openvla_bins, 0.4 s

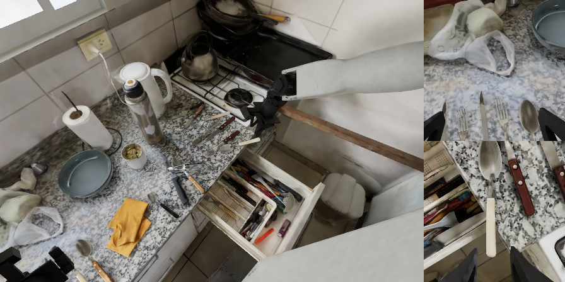R 167 -50 809, -33 60 73, -33 -80 50, 31. L -427 301 508, -61 -11 79, 72 -49 48, 89. Base. Head -43 58. Camera 745, 0 -54 -84

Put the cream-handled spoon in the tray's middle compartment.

123 140 146 125 125 129 90 128 128 128 128 128 128 252 128 128 128 128 128
